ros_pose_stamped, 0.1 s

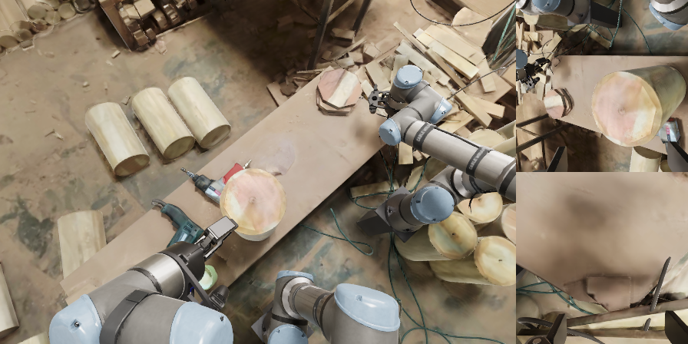R 303 -513 88, -16 -12 -98, 60 -80 0, 87. L 322 254 596, 4 -57 -82, -5 82 -57, 87. Camera 247 224 1224, 20 -17 -96, -65 -76 0
right_pose: {position: {x: 0.3033, y: -0.5131, z: 0.0881}, orientation: {x: 0.943, y: 0.317, z: -0.097, w: 0.033}}
right_gripper: {position: 0.0871}
left_pose: {position: {x: 0.3223, y: 0.2537, z: 0.5958}, orientation: {x: -0.030, y: 0.954, z: -0.299, w: 0.011}}
left_gripper: {position: 0.0875}

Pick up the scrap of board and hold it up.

right_pose: {position: {x: 0.2983, y: -0.5158, z: 0.0683}, orientation: {x: 0.943, y: 0.317, z: -0.098, w: 0.032}}
right_gripper: {position: 0.0806}
left_pose: {position: {x: 0.3223, y: 0.2536, z: 0.5959}, orientation: {x: -0.030, y: 0.954, z: -0.300, w: 0.011}}
left_gripper: {position: 0.0876}
